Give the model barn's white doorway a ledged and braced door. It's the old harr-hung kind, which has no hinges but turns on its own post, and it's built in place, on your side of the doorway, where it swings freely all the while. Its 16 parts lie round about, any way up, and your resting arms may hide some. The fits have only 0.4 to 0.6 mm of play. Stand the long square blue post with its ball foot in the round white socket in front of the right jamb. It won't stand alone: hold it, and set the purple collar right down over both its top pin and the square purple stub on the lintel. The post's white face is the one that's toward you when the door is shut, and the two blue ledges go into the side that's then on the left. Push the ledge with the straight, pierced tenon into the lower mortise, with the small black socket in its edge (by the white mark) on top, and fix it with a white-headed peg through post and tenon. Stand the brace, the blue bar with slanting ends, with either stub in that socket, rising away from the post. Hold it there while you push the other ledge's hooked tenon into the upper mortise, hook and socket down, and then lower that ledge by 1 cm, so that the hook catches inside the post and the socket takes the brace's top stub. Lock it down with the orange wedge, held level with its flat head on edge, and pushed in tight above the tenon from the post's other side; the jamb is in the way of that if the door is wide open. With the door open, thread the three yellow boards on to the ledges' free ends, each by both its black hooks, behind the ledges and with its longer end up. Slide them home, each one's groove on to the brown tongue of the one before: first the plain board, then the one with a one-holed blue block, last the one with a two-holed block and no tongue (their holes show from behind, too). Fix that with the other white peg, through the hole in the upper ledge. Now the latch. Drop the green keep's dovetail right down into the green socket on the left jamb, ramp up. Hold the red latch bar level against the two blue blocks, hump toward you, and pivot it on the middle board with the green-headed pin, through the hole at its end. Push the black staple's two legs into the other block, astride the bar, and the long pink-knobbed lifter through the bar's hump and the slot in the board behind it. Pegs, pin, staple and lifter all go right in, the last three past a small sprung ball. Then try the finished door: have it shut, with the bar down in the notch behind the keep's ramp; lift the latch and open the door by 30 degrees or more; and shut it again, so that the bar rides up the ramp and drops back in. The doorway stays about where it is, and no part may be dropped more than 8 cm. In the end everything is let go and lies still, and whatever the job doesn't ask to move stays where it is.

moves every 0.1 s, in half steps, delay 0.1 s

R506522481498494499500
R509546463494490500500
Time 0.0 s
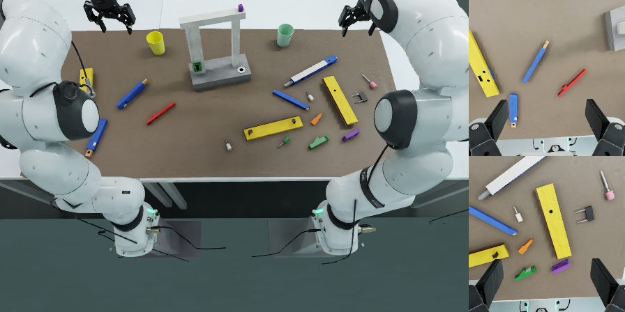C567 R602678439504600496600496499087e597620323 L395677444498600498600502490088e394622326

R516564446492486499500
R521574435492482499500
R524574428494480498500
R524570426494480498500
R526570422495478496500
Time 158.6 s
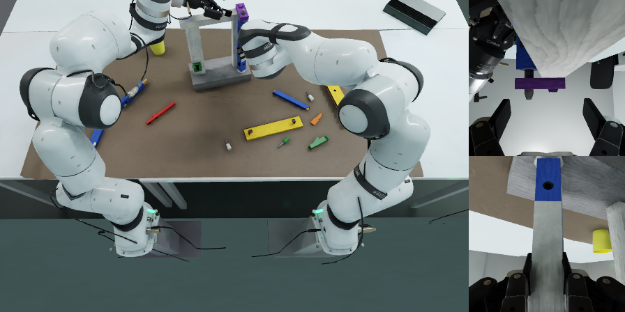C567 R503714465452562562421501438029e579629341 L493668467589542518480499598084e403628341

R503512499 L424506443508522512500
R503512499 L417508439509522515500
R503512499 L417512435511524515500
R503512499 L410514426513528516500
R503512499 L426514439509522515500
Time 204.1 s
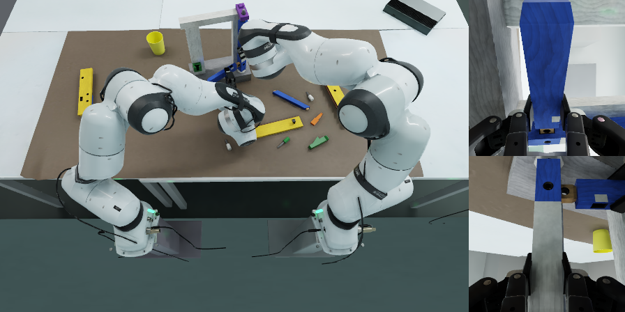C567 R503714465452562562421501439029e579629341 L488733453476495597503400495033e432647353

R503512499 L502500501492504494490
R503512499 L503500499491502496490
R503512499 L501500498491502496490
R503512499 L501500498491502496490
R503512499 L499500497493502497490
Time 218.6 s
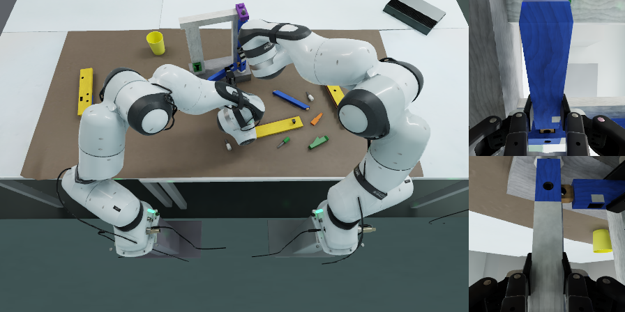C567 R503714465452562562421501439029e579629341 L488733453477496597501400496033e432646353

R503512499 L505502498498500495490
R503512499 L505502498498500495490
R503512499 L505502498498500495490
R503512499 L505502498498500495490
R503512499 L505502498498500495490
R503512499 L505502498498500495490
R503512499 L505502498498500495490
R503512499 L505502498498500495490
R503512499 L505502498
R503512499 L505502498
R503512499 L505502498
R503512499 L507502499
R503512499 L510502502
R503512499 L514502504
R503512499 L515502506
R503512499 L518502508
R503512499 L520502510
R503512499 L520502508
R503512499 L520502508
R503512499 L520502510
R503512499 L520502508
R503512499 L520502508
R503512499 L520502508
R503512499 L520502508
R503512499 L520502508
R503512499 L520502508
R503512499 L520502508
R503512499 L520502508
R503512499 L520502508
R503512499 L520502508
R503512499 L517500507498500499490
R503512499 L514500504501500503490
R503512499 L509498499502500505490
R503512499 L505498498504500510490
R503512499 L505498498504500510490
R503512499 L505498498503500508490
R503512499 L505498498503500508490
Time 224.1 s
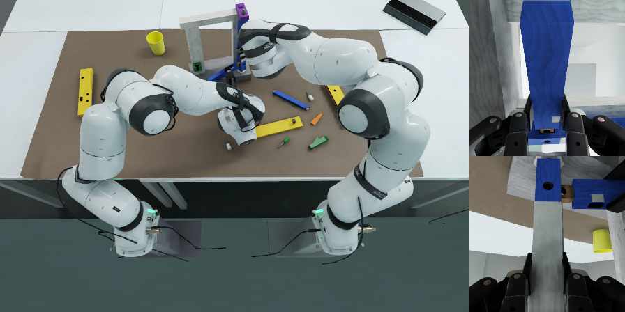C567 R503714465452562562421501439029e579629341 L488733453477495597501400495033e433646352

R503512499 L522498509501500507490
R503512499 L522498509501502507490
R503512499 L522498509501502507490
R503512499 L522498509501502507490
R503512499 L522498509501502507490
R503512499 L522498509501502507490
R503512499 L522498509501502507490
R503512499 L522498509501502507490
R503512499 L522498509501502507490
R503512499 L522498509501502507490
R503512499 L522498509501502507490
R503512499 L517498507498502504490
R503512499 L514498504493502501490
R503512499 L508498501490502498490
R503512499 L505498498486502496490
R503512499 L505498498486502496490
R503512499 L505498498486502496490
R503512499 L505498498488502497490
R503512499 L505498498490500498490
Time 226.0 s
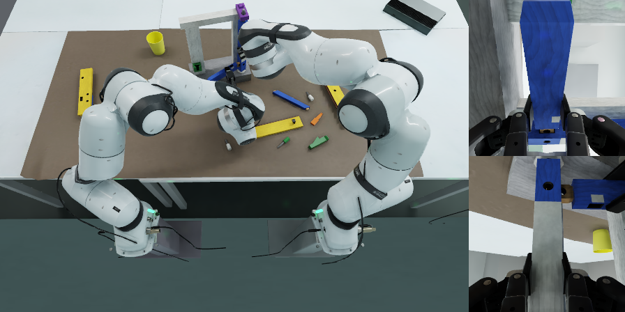C567 R503714465452562562421501439029e579629341 L488733454477497597500400497033e433646352

R503512499 L505498498490500498490
R503512499 L505498498492500499490
R503512499 L505498498492500499490
R503512499 L505498498492500499490
R503512499 L505498498492500499490
R503512499 L505498498492500499490
R503512499 L505498498492500499490
R503512499 L505498498492500499490
R503512499 L505498498492500499490
R503512499 L507498499492500499490
R503512499 L510498502492500499490
R503512499 L514498504492500499490
R503512499 L516498504492500499490
R503512499 L518498508492500499490
R503512499 L520498508492500499490
R503512499 L520498508492500499490
R503512499 L520498508492500499490
R503512499 L520498508492500499490
R503512499 L520498508492500499490
R503512499 L520498508492500499490
R503512499 L520498508492500499490
R503512499 L520498508492500499490
R503512499 L520498508492500499490
R503512499 L520498508492500499490
R503512499 L520498508492500499490
R503512499 L520498508492500499490
R503512499 L520498508492500499490
R503512499 L520498508492500499490
R503512499 L517500507496500498490
R503512499 L514500504500500500490
R503512499 L509502499504500500490
R503512499 L506504496508500501490
R503512499 L506504496508500501490
R503512499 L506504496506500500490
R503512499 L505502498
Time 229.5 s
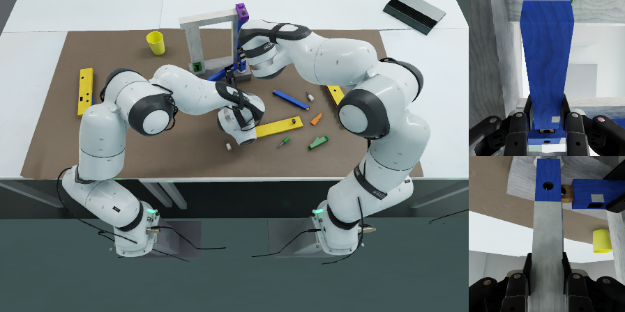C567 R503714465452562562421501439029e579629341 L488734454477496597500400496033e433646352

R503512499 L505502498
R503512499 L505502498
R503512499 L505502498
R503512499 L505502498
R503512499 L505502498
R503512499 L505502498
R503512499 L505502498
R503512499 L505502498
R503512499 L505502498
R503512499 L505502498
R503512499 L509502499
R503512499 L511502500
R503512499 L514502504
R503512499 L516502504
R503512499 L518502508
R503512499 L522502509
R503512499 L522502509
R503512499 L522504509
R503512499 L522504509
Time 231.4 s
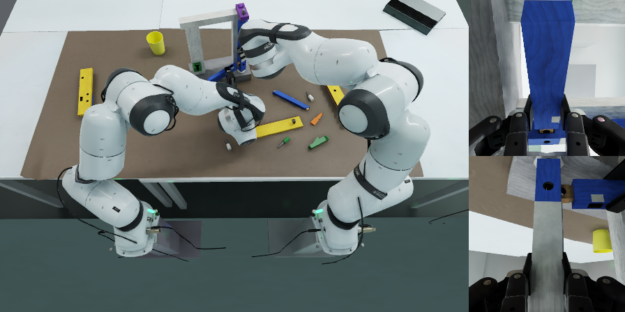C567 R503714465452562562421501439029e579629341 L488733454477495597500400495033e433647352

R503512499 L522504509
R503512499 L522504509
R503512499 L522504509
R503512499 L522504509
R503512499 L522504509
R503512499 L522504509
R503512499 L522504509
R503512499 L522504509
R503512499 L522504509
R503512499 L522504509
R503512499 L517502505
R503512499 L514502504498502504490
R503512499 L509500499497502503490
R503512499 L506500496494502504490
R503512499 L506500496494502504490
R503512499 L506500496494502504490
R503512499 L506500496494502504490
R503512499 L506500496494502504490
R503512499 L506500496494502504490
R503512499 L506500496494502504490
R503512499 L506500496494502504490
R503512499 L506500496494502504490
R503512499 L506500496494502504490
R503512499 L506500496494502504490
R503512499 L506500496494502504490
R503512499 L506500496494502504490
R503512499 L506500496494502504490
R503512499 L509500499494502504490
R503512499 L511500500494502504490
R503512499 L514500504494502504490
R503512499 L517500505494502504490
R503512499 L518500508494502504490
R503512499 L522500509494502504490
R503512499 L522500509494502504490
R503512499 L522500509494502504490
R503512499 L522500509494502504490
R503512499 L522500509494502504490
R503512499 L522500509494502504490
R503512499 L522500509494502504490
R503512499 L522500509494502504490
R503512499 L522500509494502504490
R503512499 L522500509494502504490
R503512499 L522500509494502504490
R503512499 L522500509494502504490
R503512499 L522500509494502504490
R503512499 L522500509494502504490
R503512499 L517498505491502505490
R503512499 L514498504488502504490
R503512499 L511496500485502505490
R503512499 L506496496481502503490
R503512499 L506496496483502504490
R503512499 L506496496486502503490
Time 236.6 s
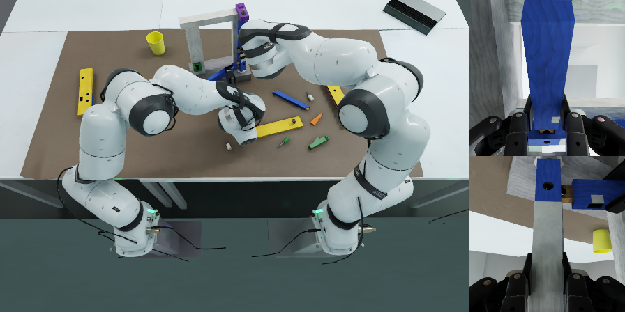C567 R503714465452562562421501439029e579629341 L488733454477497597500400497033e433646352

R503512499 L506496496488502504490
R503512499 L506496496488502504490
R503512499 L506496496488502504490
R503512499 L506496496490502504490
R503512499 L506496496490502504490
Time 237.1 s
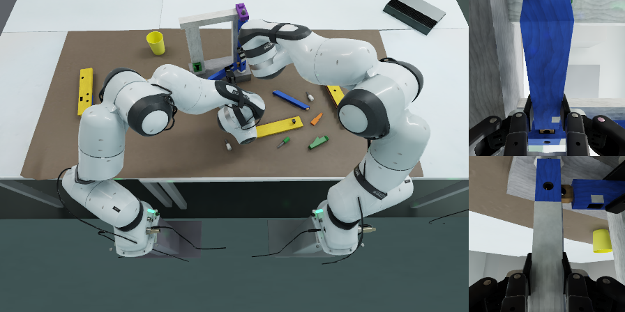C567 R503714465452562562421501439029e579629341 L488733454477498597499400498033e433646352

R503512499 L506496496490502504490
R503512499 L506496496490502504490
R503512499 L506496496490502504490
R503512499 L506496496490502504490
R503512499 L506496496490502504490
R503512499 L506496496490502504490
R503512499 L507496499490502504490
R503512499 L511496500490502504490
R503512499 L514496504490502504490
R503512499 L516496504490502504490
R503512499 L519496506490502504490
R503512499 L522496509490502504490
R503512499 L522496509490502504490
R503512499 L522496509490502504490
R503512499 L522496509490502504490
R503512499 L522496509490502504490
R503512499 L522496509490502504490
R503512499 L522496509490502502490
R503512499 L522496509490502502490
R503512499 L522496509490502502490
R503512499 L522496509490502502490
R503512499 L522496509490502502490
R503512499 L522496509490502502490
R503512499 L522496509490502502490
R503512499 L522496509490502502490
R503512499 L517496505493502506490
R503512499 L514496502498502510490
R503512499 L511494500502502512490
R503512499 L506494496505502515490
R503512499 L506494496505502515490
R503512499 L506496496505502513490
R503512499 L506496496504502512490
R503512499 L506496496504502512490
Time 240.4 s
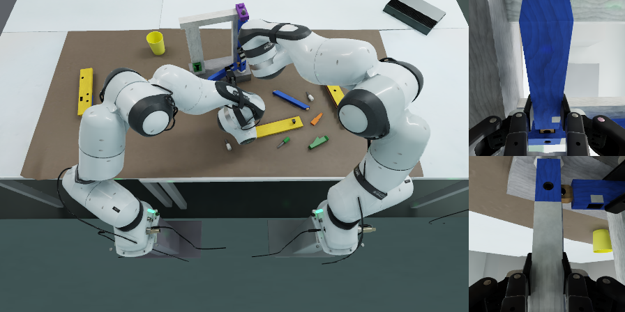C567 R503714465452562562421501439029e579629341 L489733454477497597501400497033e433646352

R503512499 L506496496504502512490
R503512499 L506496496502502512490
R503512499 L506496496502500512490
R503512499 L506496496502500512490
R503512499 L506496496502500512490
R503512499 L506496496502500512490
R503512499 L506496496502500512490
R503512499 L506496496502500512490
R503512499 L506496496502500512490
R503512499 L510496498502500512490
R503512499 L511496500502500512490
R503512499 L514496502502500512490
R503512499 L516496504502500512490
R503512499 L519496506502500512490
R503512499 L522496509502500512490
R503512499 L522496509502502512490
R503512499 L522496509502502512490
R503512499 L522496509502502512490
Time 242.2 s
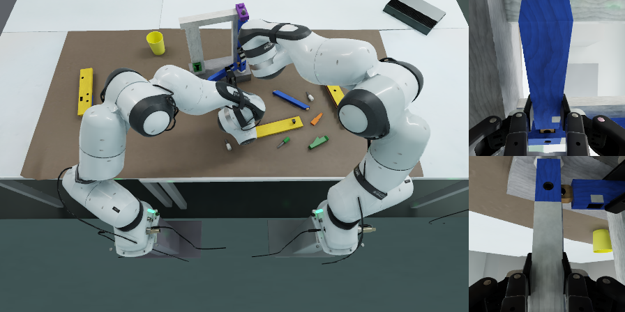C567 R503714465452562562421501439029e579629341 L489733454477496597502400497033e433646352

R503512499 L522496509502502512490
R503512499 L522496509502502512490
R503512499 L522496509502502510490
R503512499 L522496509502502510490
R503512499 L522496509502502510490
R503512499 L522496509502502510490
R503512499 L522496509502502510490
R503512499 L522496509501502509490
R503512499 L522496509501502509490
R503512499 L522496509501502509490
R503512499 L519496506499500508490
R503512499 L516498504498498506490
R503512499 L512498503497498503490
R503512499 L508498501496496500490
R503512499 L504500500494494498490
R503512499 L502500496491494496490
R503512499 L502500496493494497490
R503512499 L501500498493494497490
R503512499 L501500498493494497490
R503512499 L501500498493494497490
R503512499 L501500498493494497490
R503512499 L501500498493494497490
R503512499 L501500498493494497490
R503512499 L501500498493494497490
R503512499 L501500498494496498490
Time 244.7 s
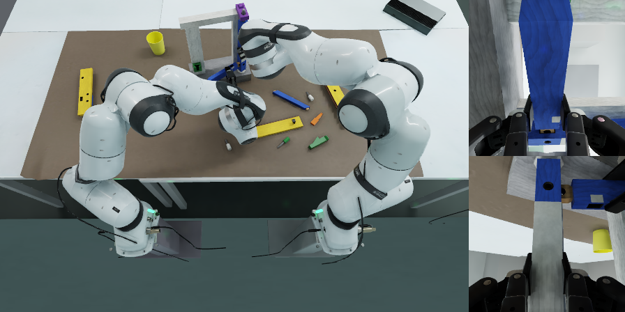C567 R503714465452562562421501439029e579629341 L489733454476497597501400497033e433646352

R503512499 L502500496494496498490
R503512499 L502500496494496498490
R503512499 L502500496494496498490
R503512499 L502500496494496498490
R503512499 L505500498494496498490
R503512499 L509500499494496498490
R503512499 L511500500494498498490
R503512499 L514500502494498498490
R503512499 L518500503494498498490
R503512499 L522500505494500498490
R503512499 L522500505494500498490
R503512499 L522500505494500498490
R503512499 L522500505494500498490
R503512499 L522500505494500498490
R503512499 L522500505494500498490
R503512499 L522500505494500498490
R503512499 L522500505494500498490
R503512499 L522500505494500498490
R503512499 L522500505494500498490
R503512499 L522500505494500498490
R503512499 L522500505494500498490
R503512499 L522500505494500498490
R503512499 L522500505494500498490
R503512499 L522500505494498498490
R503512499 L520500504494498500490
R503512499 L521500502496496500490
R503512499 L521500502496496500490
R503512499 L522500500496494500490
R503512499 L520500500497494501490
R503512499 L520500500497494501490
R503512499 L520500500497494501490
R503512499 L520500500497494501490
R503512499 L520500500497494501490
R503512499 L520500500497496501490
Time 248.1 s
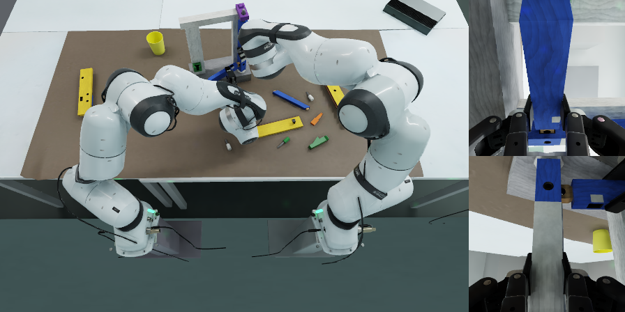C567 R503714465452562562421501439029e579629341 L489733454475497597501400497033e434647352

R503512499 L520500500
R503512499 L520500500
R503512499 L520500500
R503512499 L520500500
R503512499 L520500500
R503512499 L520500500
R503512499 L520500500
R503512499 L520500500
R503512499 L520500500496494500490
R503512499 L520500500496494500490
R503512499 L522500498496492500490
R503512499 L522500498497492501490
R503512499 L522500498497492501490
R503512499 L522500498497492503490
R503512499 L522500498495494502490
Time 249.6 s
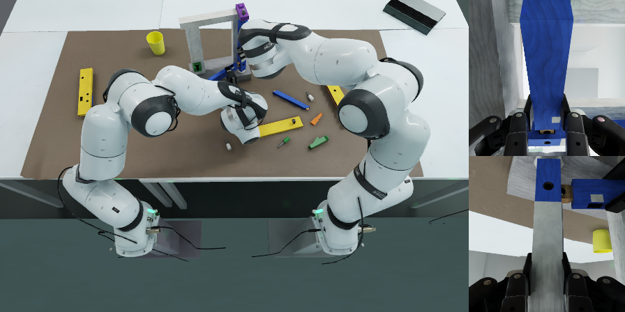C567 R503714465452562562421501439029e579629341 L489733454473497596500400497033e434647352

R503512499 L522500498495494502490
R503512499 L522500498495496502490
R503512499 L522500498495496502490
R503512499 L522500498497496503490
R503512499 L522500498497496503490
R503512499 L522500498497496503490
R503512499 L522500498497496503490
R503512499 L522500498497496503490
R503512499 L522500498495496502490
R503512499 L522500498495496502490
R503512499 L522500498495496502490
R503512499 L522500498495496502490
R503512499 L516500498497498503490
R503512499 L511500500
R503512499 L506500500497500501490
R503512499 L500500500
R503512499 L498500499
R503512499 L497500497
R503512499 L493500495
R503512499 L492500494
R503512499 L492500494
R503512499 L492500494
R503512499 L492500492
R503512499 L492500494
R503512499 L492500494
R503512499 L492500494
R503512499 L492500494
R503512499 L492500494
R503512499 L492500492
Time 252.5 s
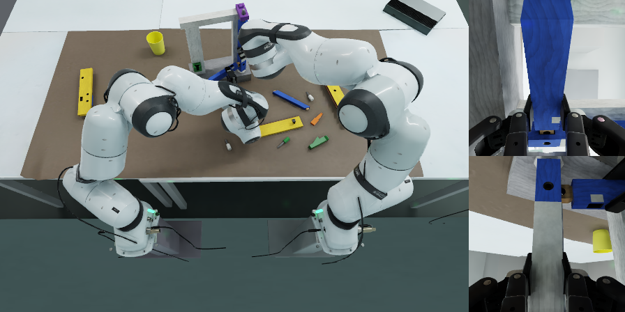C567 R503714465452562562421501439029e579629341 L489733454472497596500400497033e434647352

R503512499 L492500492
R503512499 L492500492
R503512499 L492500492
R503512499 L492500492
R503512499 L492500492
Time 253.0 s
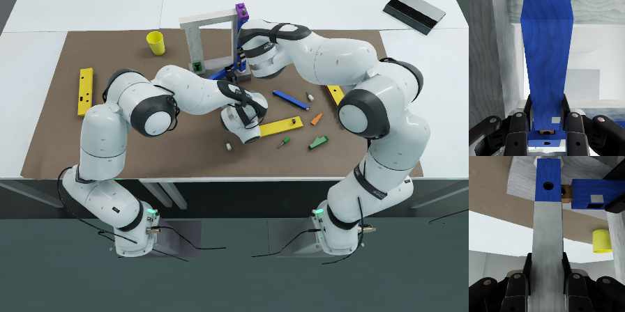C567 R503714465452562562421501438029e579629341 L489733454473498596499400498033e434647352

R503512499 L492500492
R503512499 L493500495
R503512499 L494500498
R503512499 L494500498
R503512499 L494500498
R503512497 L494500498
R503512497 L494500498
R503512497 L494500498
R503512499 L494500498
R503512497
R503512497
R503512497
R503512497 L503500503
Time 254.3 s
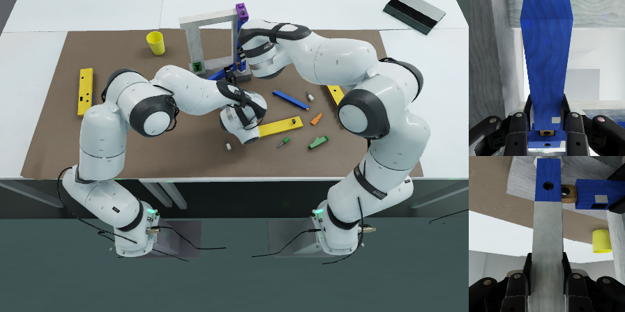C567 R503714465452562562421501438029e579629341 L488733453473498596501400498032e434646352

R503512497 L503500503
R503512497 L503500503
R503512497 L503500503
R503506499 L503500503
R501502498500500500490 L503500503
R501502498500500500514 L503500503
R501502498500500500513 L503500503
R501502498500500500513 L503500503
R501498498500500500507 L506500502
R498482499 L506500502
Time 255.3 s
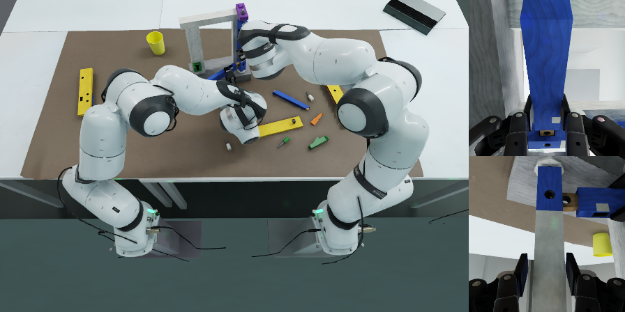C567 R504717465453563561421501438042e579630342 L488733453473498596501400498032e434646352

R496470498 L506500502
R496468498 L506500502
R495472496 L506500502
R497480492 L506500502
R497490492 L506500502
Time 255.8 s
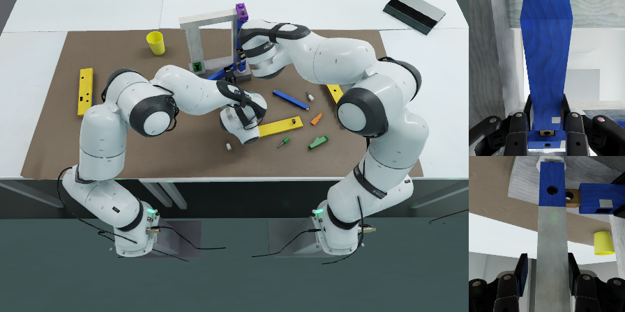C567 R503714466453562563421502439042e579630342 L488733453472498596501400498032e434646352

R499500491 L504500502
R501506492 L504500502
R501510492 L504500502
R503508493 L504500502
R502506494 L504500502
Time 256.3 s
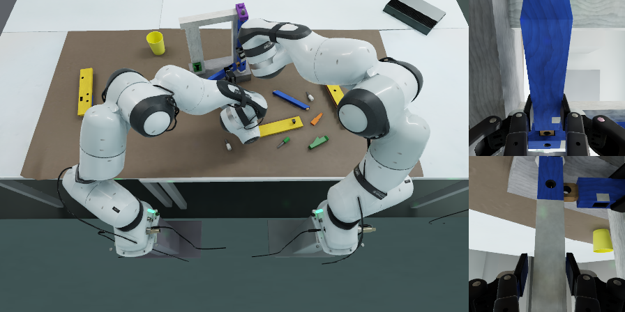C567 R503714466452562563421502438042e579629342 L488733453472498596501400498032e434647352

hold
hold
hold
hold
hold
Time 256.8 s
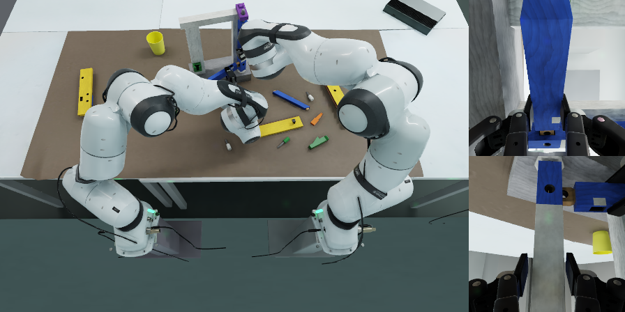C567 R503714465453562562421502438042e579629342 L488733453472498596500400498032e434647352

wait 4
L504500502
L508500506501502503490
L510500506
L515500511
L519502512
L517502511504502502490
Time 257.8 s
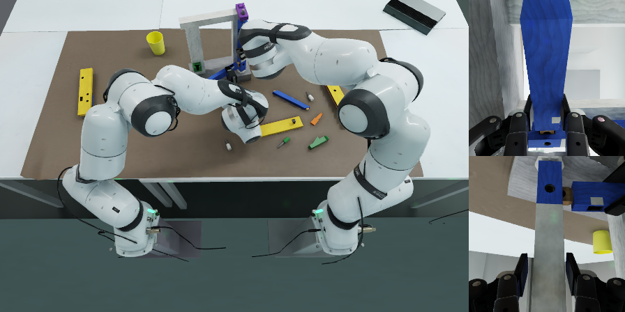C567 R504714465453562562421501439042e579629341 L489733454472498596501400498032e434648352

L513502510
L510502506
L508502506
L508502506
L508502506
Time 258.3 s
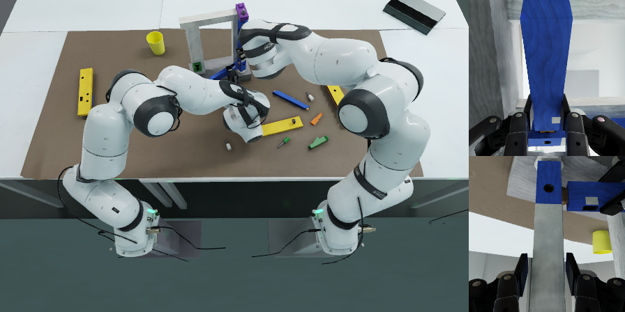C567 R503715465452562562421501438042e579629341 L490733454471497596502400497033e435649353

L508502506
L508502506
L508502506
L508502506
L508502506
L508502506
L508502506
L508502506
L512502507
L515502511
L519502512
L524502514500506500490
L524502514
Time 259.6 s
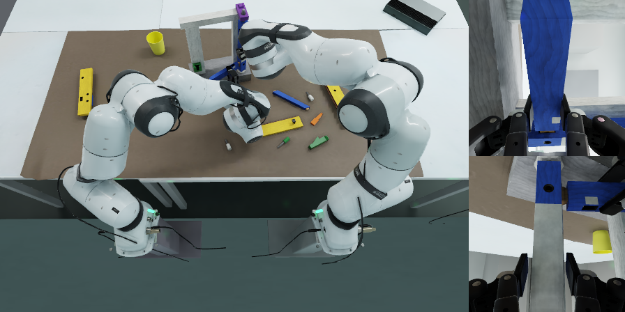C567 R503714465452562562421501438042e579629341 L490733454471496596502400497033e436649353

L524502514501506498490
L524502514501506498490
L524502514501506498490
L524502514501506498490
L524502514501506498490
L524502514501506498490
L524502514501506498490
L524502514501506498490
L524502514501506498490
L524502514501506498490
L524502514501506498490
L524502514501506498490
L517502511
L512502507499504497490
L508502506
L504502502
L498502499497502497490
L494502498
L494502498
L495502496
L494502498
L494502498
L495502496
L495502496
L495502496
L495502496
L495502496
L495502496
L495502496
L495502496
L495502496
L500502500
L505502504
L507502505
L511502509
L517502511
L519502512
L519502512
L519502512
L519502512
L519502512
L519502512
L519502512
L519502512
L519502512
L519502512
L519502512
L519502512
L519502512
L519502512
L519502512498504495490
L520504510499504493490
L520504510497506492490
L520506508498506490490
L520506508498506488490
L520506508498506488490
L520506508498506488490
L521506507498506488490
L521506507498506490490
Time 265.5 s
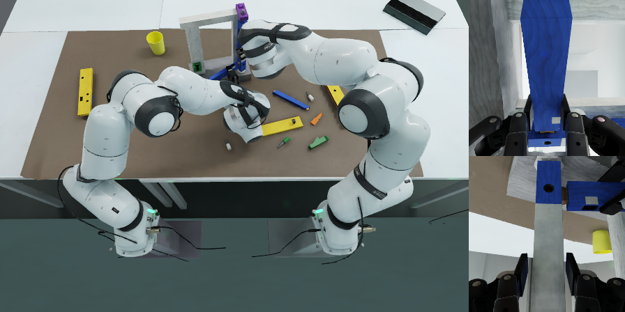C567 R503714465452562562421501438042e579629341 L490733455471496596501400496033e436649353

L521506507498506490490
L521506507498506490490
L521506507498506490490
L521506507498506490490
L521506507498506490490
L521506507498506490490
L521506507497506492490
L521506507497506492490
L521506507497506492490
L521506507497506492490
L521504507496506494490
L521502507493506495490
L521500507492506499490
L521498507491506501490
L521498507488506504490
L521496507487506505490
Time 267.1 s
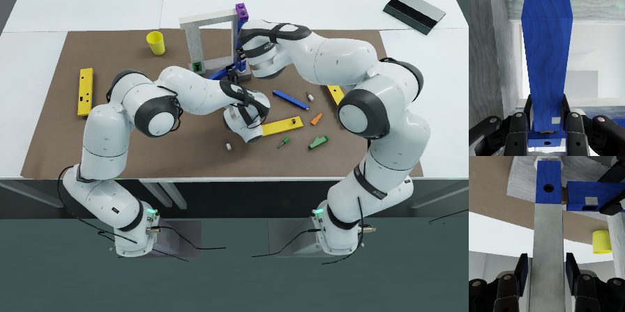C567 R503714465452562562421501438042e579629341 L490733455471497596501400497033e435649353

L521498507488506504490
L516498502490506502490
L510498498495504502490
L508498497
L508500497
